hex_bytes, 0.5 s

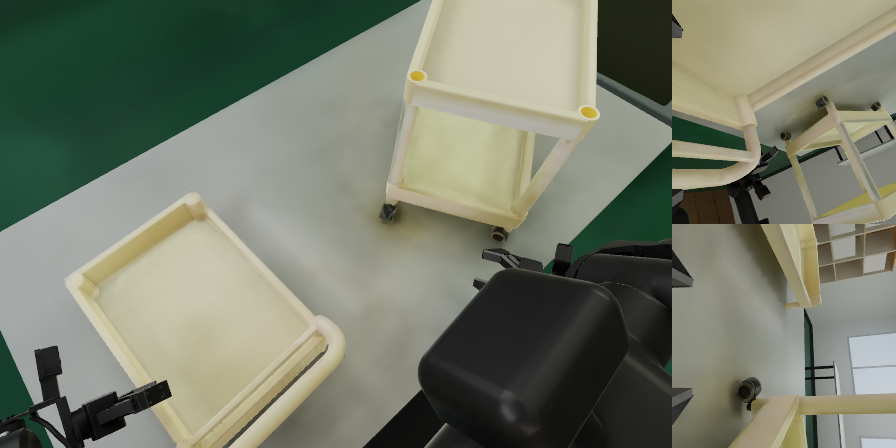R 324 882 403, -89 20 40, 42 10 90, 74. L -279 752 130, 79 37 49, 49 -86 -15, 100. Camera 980, 0 86 51, 100 0 0

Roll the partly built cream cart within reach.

907A3A6466828D07D54B883073A66F8169EE6FA0EC
